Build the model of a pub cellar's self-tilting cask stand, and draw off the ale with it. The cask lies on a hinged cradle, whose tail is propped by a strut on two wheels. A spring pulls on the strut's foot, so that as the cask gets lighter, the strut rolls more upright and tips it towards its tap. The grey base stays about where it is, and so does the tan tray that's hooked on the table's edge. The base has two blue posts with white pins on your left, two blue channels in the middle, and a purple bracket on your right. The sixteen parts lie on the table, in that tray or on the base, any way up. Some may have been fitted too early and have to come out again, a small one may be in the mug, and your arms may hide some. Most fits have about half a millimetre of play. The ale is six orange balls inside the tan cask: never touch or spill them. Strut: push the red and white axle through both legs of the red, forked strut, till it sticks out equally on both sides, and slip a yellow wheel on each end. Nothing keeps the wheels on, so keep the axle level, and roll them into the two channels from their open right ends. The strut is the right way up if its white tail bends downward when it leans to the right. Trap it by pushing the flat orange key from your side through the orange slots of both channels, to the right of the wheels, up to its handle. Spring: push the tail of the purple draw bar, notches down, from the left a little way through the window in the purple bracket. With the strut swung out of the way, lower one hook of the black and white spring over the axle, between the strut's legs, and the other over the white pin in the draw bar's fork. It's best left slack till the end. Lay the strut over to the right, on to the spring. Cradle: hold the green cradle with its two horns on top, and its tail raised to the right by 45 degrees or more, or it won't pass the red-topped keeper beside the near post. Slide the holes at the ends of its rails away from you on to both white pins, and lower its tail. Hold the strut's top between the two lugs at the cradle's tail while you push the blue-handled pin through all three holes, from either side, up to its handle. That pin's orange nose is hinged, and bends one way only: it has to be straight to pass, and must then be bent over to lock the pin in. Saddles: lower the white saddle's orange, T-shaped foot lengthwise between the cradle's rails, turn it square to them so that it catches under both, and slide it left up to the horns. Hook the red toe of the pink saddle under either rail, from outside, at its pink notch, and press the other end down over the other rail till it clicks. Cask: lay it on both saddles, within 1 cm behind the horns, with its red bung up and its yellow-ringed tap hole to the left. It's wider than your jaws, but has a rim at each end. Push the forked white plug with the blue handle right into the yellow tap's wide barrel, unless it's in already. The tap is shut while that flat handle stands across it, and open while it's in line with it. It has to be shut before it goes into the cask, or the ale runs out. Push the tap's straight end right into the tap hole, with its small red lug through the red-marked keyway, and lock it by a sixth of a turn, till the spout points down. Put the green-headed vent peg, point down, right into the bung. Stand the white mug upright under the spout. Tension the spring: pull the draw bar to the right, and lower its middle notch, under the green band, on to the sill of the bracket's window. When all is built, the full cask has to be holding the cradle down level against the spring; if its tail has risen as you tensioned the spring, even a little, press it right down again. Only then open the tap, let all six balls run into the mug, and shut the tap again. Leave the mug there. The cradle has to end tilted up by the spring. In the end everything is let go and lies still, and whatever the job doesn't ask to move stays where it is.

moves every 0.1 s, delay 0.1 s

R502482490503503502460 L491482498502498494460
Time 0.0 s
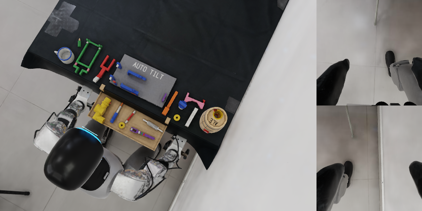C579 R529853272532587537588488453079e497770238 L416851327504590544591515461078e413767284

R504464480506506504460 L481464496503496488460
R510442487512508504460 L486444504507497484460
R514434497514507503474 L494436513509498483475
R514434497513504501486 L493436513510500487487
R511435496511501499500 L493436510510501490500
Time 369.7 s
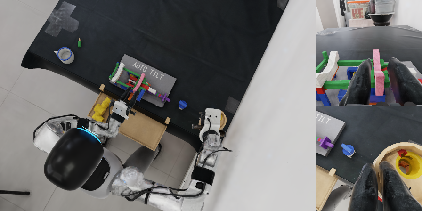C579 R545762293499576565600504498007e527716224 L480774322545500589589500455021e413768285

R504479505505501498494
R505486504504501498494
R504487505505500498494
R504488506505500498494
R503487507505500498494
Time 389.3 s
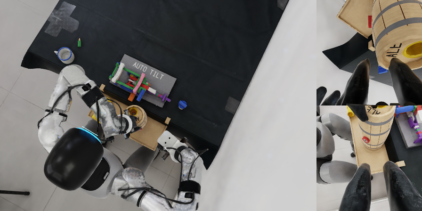C579 R506767273446572543563500578017e520707216 L484773287541591512468501595025e437721317

L501506500
L501507500
L500506501
L499504500500500500475
L499502499500500500475
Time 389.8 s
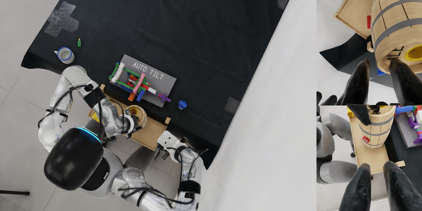C579 R506767273446572543563500578017e520707216 L485775288540591513467501594013e438722317

L498502498499500500488
L497502499500500501495
L497502499500500501495
L497502499500500501495
L497502499
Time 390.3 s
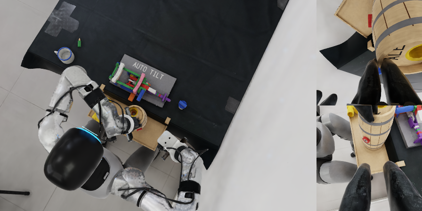C579 R506767273446572543563500578017e520707216 L486775288541590513466501594006e438722317

L498502499
L498502500
L499502500
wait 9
L499497500
L499492500
L499485500
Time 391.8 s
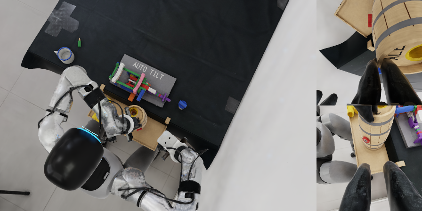C579 R506767273446572543563500578017e520707216 L485775288540591513467501594006e438722317

L501477500
L505479501
L505486501
L504493501
L505493502
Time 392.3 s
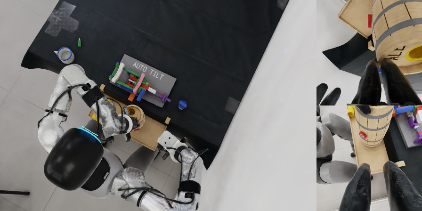C579 R506767273446572543563500578017e520707216 L484771287538592512468501595006e438719317

L505493502
L505493502
L504495502
L503497501
L502498501
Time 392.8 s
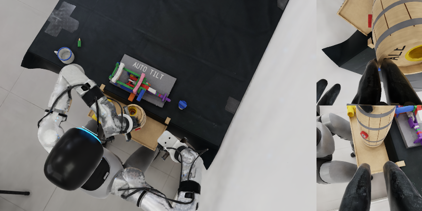C579 R506767273446572543563500578017e520707215 L485769288540591513467501594006e438718317

L501499501
L500499500
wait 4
R499500500e501501500
R497502503500498500500e503504502
R494504506500495501500e507508505
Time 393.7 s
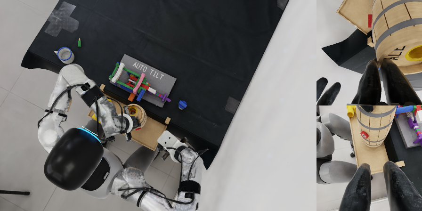C579 R506767273446572543563500578017e521709216 L485769288540591513467501594006e438718317

R492506511500493501500e511514509
R491505515501492500500e513519511
R490505519502492500500e514524512
R488504522503493501500e513529513
R488501526504495502500e512535513
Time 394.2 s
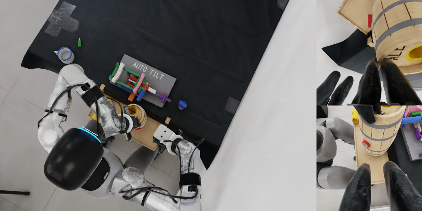C579 R499770279437568537553504584017e525718220 L485769288540591513467501594006e438718317

R491494533508498503500e509539512
R495487538511501503500e505541512
R499486536510506506500e501543511
R503485533509511508500e496544508
R509483530508515511500e491543506
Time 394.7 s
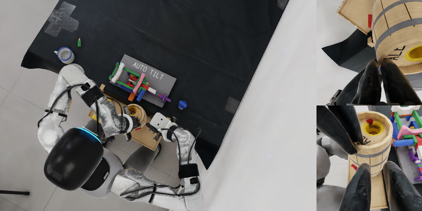C579 R494767292430555546556503583017e527736225 L485769288540591513467501594006e438718317

R516483526507518513500e487541505
R522484522505520515500e484539503
R525488516504522516500e481536502
R527491510502522517500e479532500
R527495504501521517500e479527499
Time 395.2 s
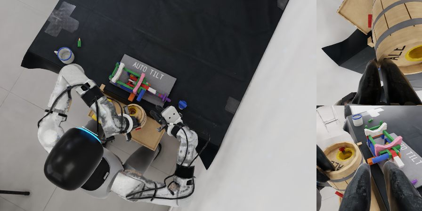C579 R501763301435534568575518563017e520753226 L485769288540591513467501594006e438718317

R526498501499519515500e481522500
R522501498499516513500e483517500
R517501497499512510500e487512500
R510501497500507506500e492507500
R505499499500503502500e497503501
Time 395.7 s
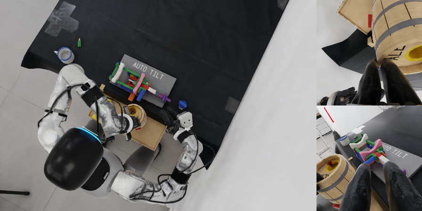C579 R510764300446523581582536544017e513761226 L485769288540591513467501594006e438718317

hold
hold
R498498501
R498498501
R498498501
R498498501
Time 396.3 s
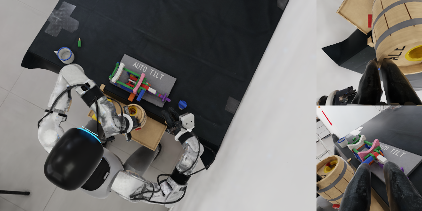C579 R510764300447523582582537543017e512762226 L485769288540591513467501594006e438718317

R499498501
hold
hold
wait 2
L494496502498499500496
L488491504496498499496
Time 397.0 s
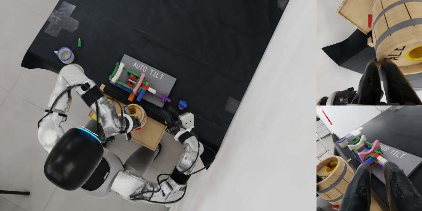C579 R510764300447523582582536544017e512762226 L485769288540591513466501594006e434717317

L481485508492497497496
L477482508488496496496
L475482511485495495496
L475482511483495494496
L477483512482495493496
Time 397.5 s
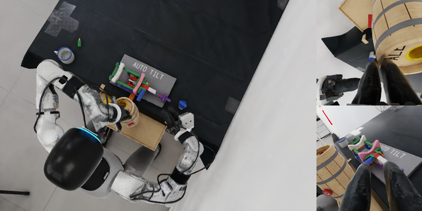C579 R510764300447523582582536544017e512762226 L475761295546589504458518589006e417714317

L479483512482495493496
L482485512482495492496
L484485514482494492496
L486486515482493491496
L487486515482493490496
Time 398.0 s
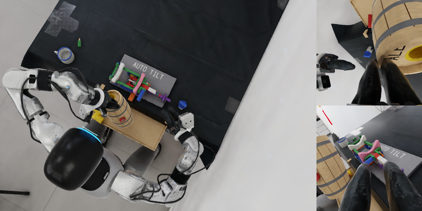C579 R510764300447523582582536544017e512762226 L466754302557582489452544576006e398711310

L487487516482492489496
L488488518483492489496
L489488518484492488496
L490489518484492488496
L491490519485491487496
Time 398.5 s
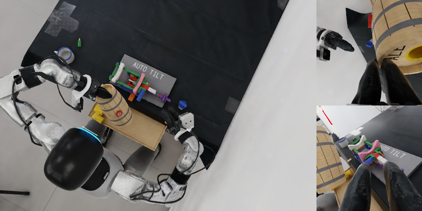C579 R510764300447523582582536544017e512762226 L461749309571568479453567558006e391710304

L492491520484491487496
L493493521485491487496
L494495521485491486496
L496496520485491485496
L497497520485491485496
